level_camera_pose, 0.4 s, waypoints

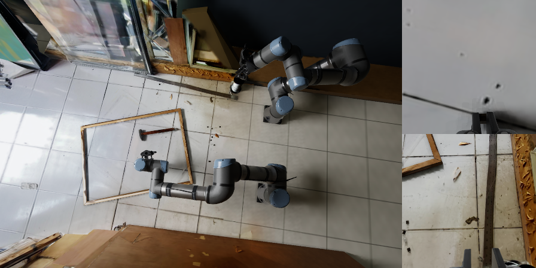R 215 948 549, -44 89 8, 16 0 99, 22. L -352 1347 31, 0 100 0, 99 0 14, 10. Camera 1368, 0 98 20, 100 0 0
R554737387456589508516500599022 L412837258500600500599500514010

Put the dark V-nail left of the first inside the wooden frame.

L412836258500600500599500515026
